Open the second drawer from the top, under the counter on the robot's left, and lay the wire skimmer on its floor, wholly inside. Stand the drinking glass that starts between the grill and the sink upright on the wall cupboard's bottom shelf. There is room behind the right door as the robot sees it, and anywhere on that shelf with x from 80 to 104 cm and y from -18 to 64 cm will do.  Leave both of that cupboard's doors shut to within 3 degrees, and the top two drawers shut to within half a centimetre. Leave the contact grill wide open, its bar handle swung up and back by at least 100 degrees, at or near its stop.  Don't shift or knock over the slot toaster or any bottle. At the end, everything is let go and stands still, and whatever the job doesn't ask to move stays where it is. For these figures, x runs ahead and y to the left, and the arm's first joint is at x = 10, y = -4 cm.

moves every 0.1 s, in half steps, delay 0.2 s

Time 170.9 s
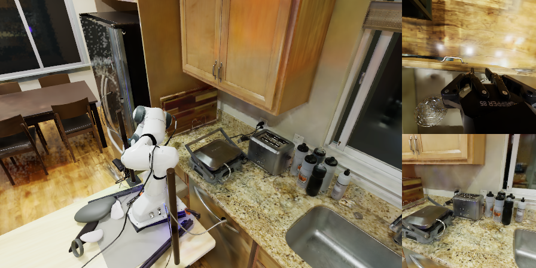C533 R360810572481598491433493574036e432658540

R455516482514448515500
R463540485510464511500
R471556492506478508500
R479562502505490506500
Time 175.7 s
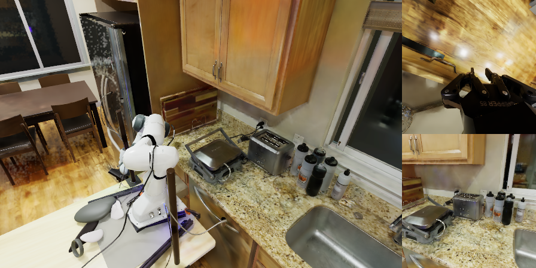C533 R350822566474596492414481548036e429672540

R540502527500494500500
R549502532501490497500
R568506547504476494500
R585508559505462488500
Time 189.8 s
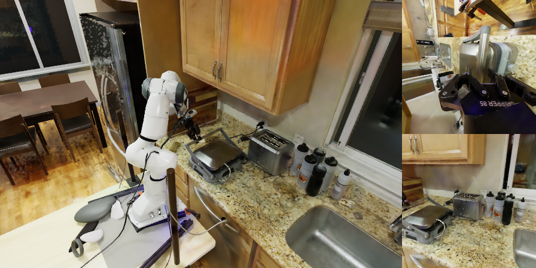C533 R498718565549560437459580544049e457605512

R504502503
hold
hold
hold
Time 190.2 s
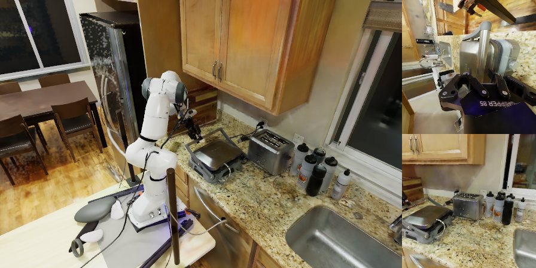C533 R500718565551560439460580546049e457605511

R498500501500500500460
R498500501498500501460
R500500500498500501460
R500500500498500501464
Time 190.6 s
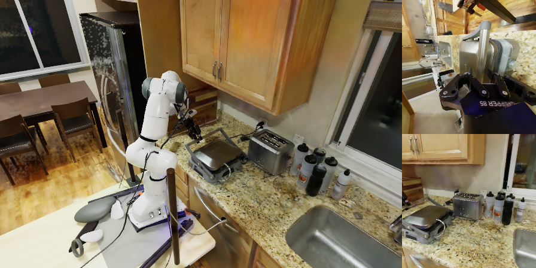C533 R500718565552561439460580546040e457605511

R500500500498500501474
R500502500498500501478
R501502502498500501478
R500502500498500501478
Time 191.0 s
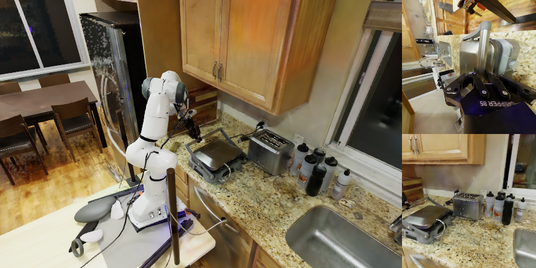C533 R500718565552560439461580546022e457604510

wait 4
R509476491508500507490
R517450480516500514490
R533416464528500524490
R549380445536500532490
R567356423541500533490
R559378431533498522490
R568378422534496519490
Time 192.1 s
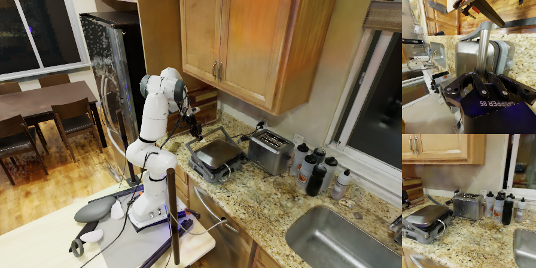C533 R502710563540575448450566557022e456596499

R577388411534496519490
R587390399539498525490
R574412415529498517490
R575424412527498514490
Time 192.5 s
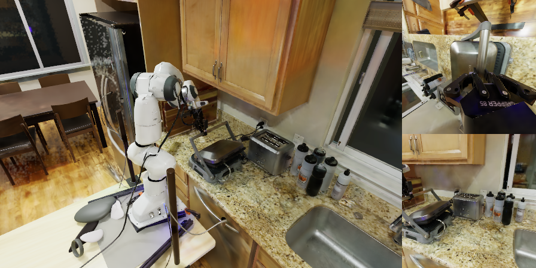C533 R508698556530587460443550565022e451588481

R570440416526498512490
R569450419528498515490
R575454412529498517490
R578460406529500519490
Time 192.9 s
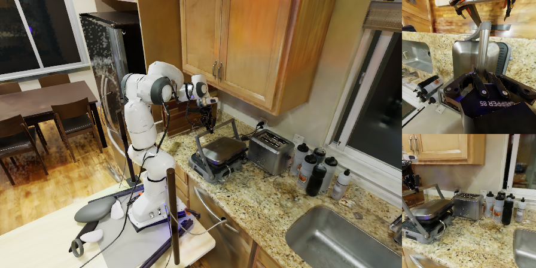C533 R516688546520594473438534571021e445585467

R578466406528500520490
R578476406528500520490
R578486408528500520490
R573492413528500520490
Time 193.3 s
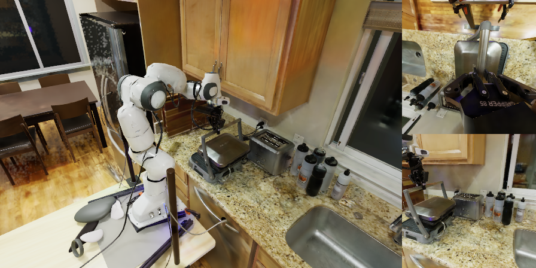C533 R527682534507599489435513575021e442584457

R571502414528500520490
R571510414528500520490
R569514415526500521490
R568524415525500523490
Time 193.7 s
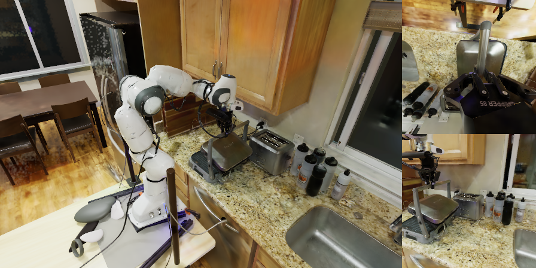C533 R535680524498600502435497576021e443585453

R567530418523500524490
R563534420522498527490
R560542423520498528490
R560548426521496530490
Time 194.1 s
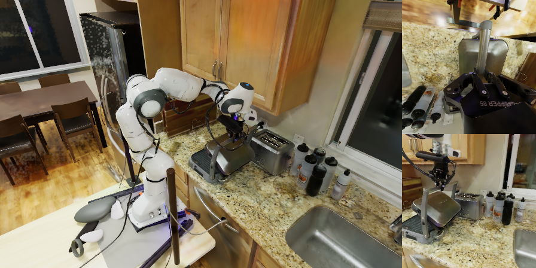C533 R545681513489598519436479574022e447585453

R555552431519496529490
R540544449511496523490
R531542458510496520490
R523536469510496520490
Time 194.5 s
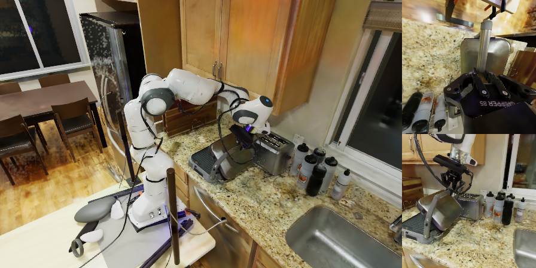C533 R554686502479593532440462570022e456586458

R511528481508496516490
R510528484508496516490
R509526487508496516490
R507526488508496516490
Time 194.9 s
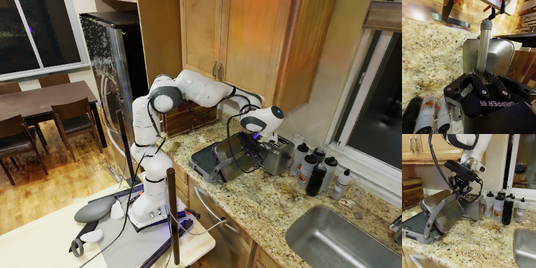C533 R559690496474589536442455568022e465588464

R503522492504496513490
R500520496504496513490
R499518498506496513490
R497516499506496513490
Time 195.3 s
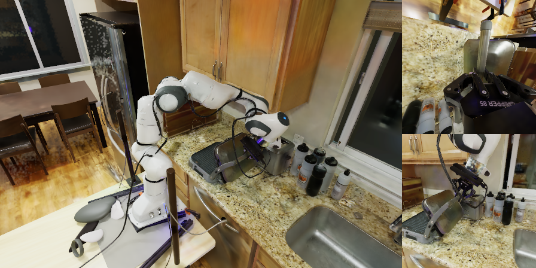C533 R561693494471587539443451566022e469589467

R497516499506496513490
R497516499508496512490
R496514502505496511490
R494510505505496511490
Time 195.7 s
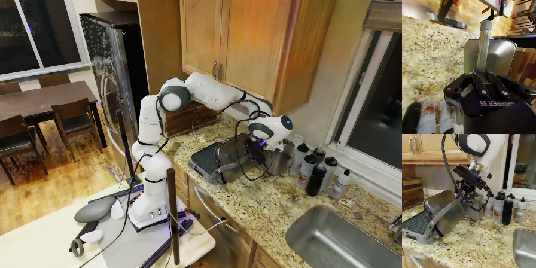C533 R562694492469586540444449565022e472591469

R490506507504496509490
R489504510504498507490
R489504510504498507490
R489504510504498507490
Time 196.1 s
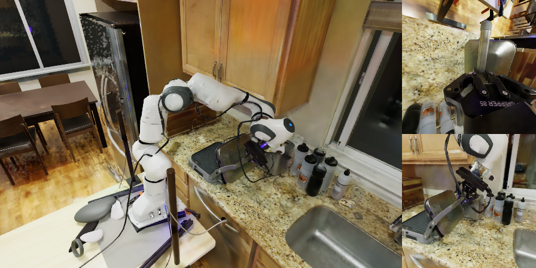C533 R563695491467585541445447564022e475592470

R489504510504498507490
R489504510504498507490
R489504510504498507490
R489504510504498507533
R489504510504498507533
R489504510504498507533
R500502509502500504524
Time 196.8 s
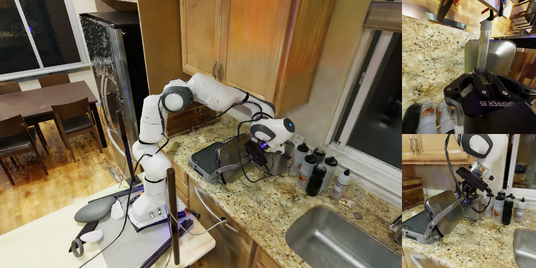C533 R562695492466585541445447564026e475592470

R507498505502500499515
R510494502501500497505
R510492502
R509494500
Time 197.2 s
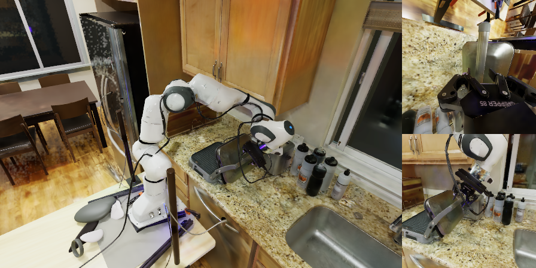C533 R561697493463583542446444563055e476592470

R504496500
hold
hold
hold
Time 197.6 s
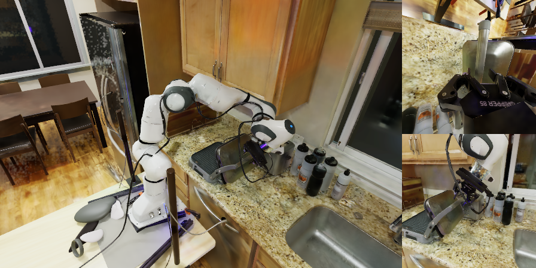C533 R562696493464583542445445563054e476592470

hold
R511462481
R524424463
R520386450
R509364442
R489356441
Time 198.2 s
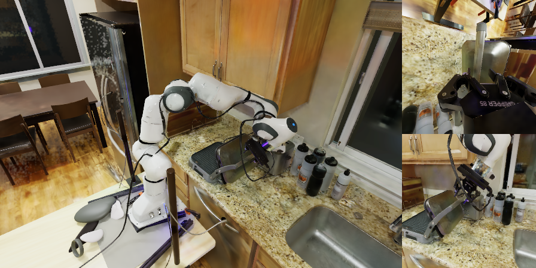C533 R563690491464583543445444562054e475592470

R473352444
R473392460494504501500
R480436474494504501500
R486476485495504503500
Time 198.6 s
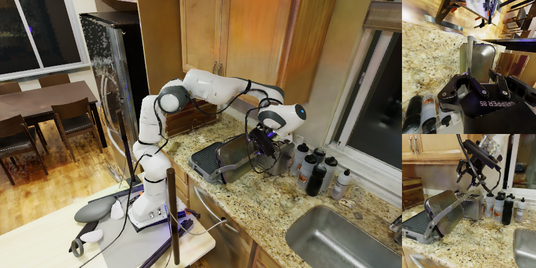C533 R564670484464582543444443561054e473591466

R490498489493504504500
R492504488493502504500
R495504489493502504500
R494502492495502503500
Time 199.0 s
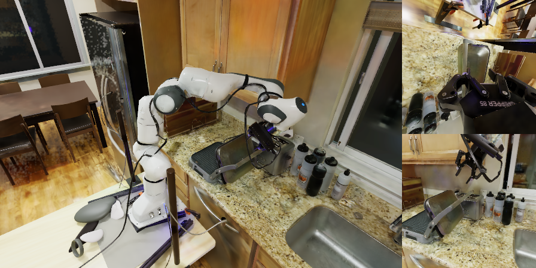C533 R562664483464583544445444561054e470589464

R497500495
R498498496
hold
hold
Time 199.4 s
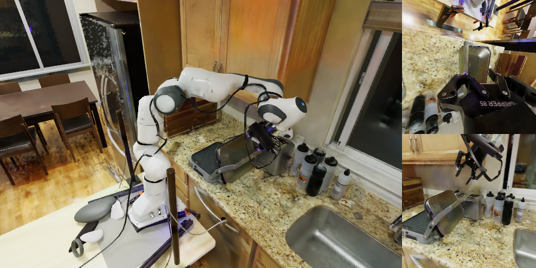C533 R562665482463583542446444563054e470589464

hold
R498496501
R498496501
hold
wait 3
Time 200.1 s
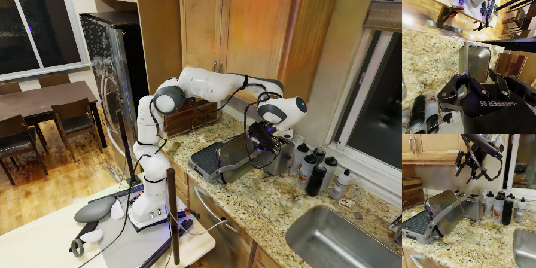C533 R562665481464583542446445563054e470589463

hold
hold
hold
hold
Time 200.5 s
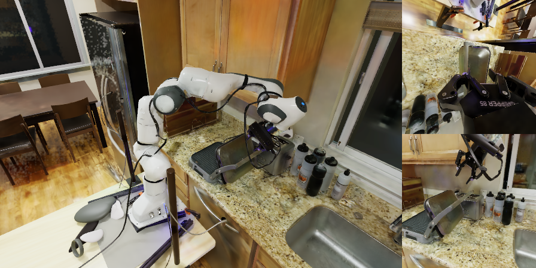C533 R562664481464583542446445563054e470589463

hold
hold
hold
hold
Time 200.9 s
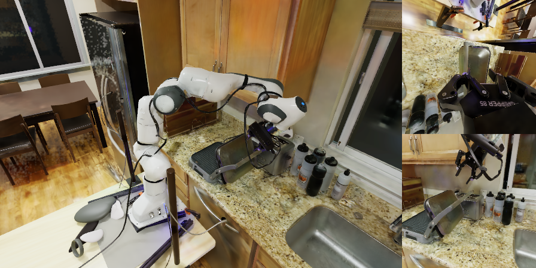C533 R562664481464583542446445563054e470589463

hold
hold
hold
hold
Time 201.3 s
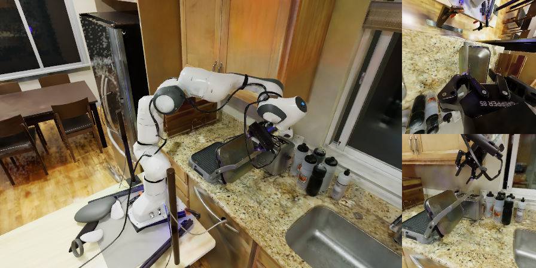C533 R562664481464583542446445563054e470589463

hold
hold
hold
hold
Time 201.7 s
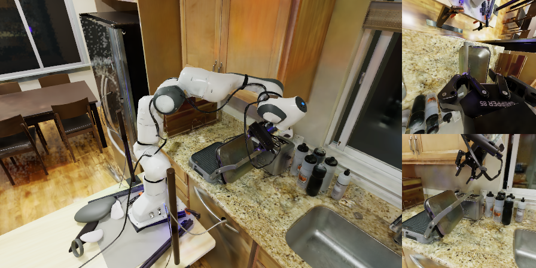C533 R562664481464583542446445563054e470589463

done
